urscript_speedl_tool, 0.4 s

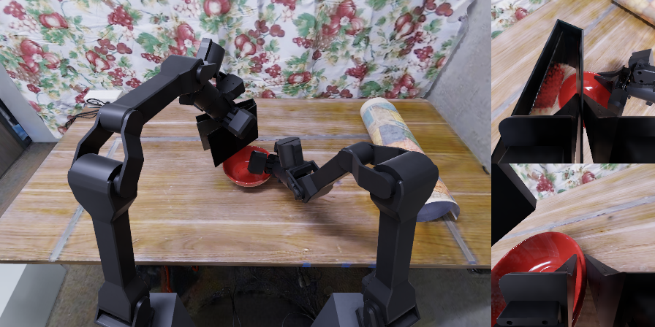R 79 597 585, -24 48 85, 94 33 8, 7. L -31 446 580, 42 82 39, 68 0 -73, 1. Camera 651, -1 72 69, 100 1 0

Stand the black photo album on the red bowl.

speedl(in_tool([0.000, 0.000, 0.000, 0.00, 0.00, 0.00]), a=5) # right
rq_move(255) # right
speedl(in_tool([-0.010, 0.070, 0.080, 0.00, -0.21, -0.02]), a=5) # left
rq_move(255) # left
